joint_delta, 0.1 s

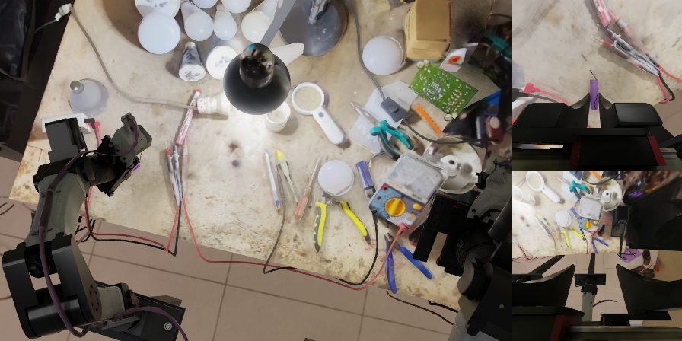R joints -11 85 109 -87 -5 -10, 271 -271 316, 47 0 -88, 1 -100 0, 87. L joints 32 91 45 -29 30 60, 272 331 25, 46 -30 -84, -53 -85 1, 17. Camera 122 0 1154, 20 6 -98, 29 -96 0

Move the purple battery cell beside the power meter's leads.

L505501503497514508485
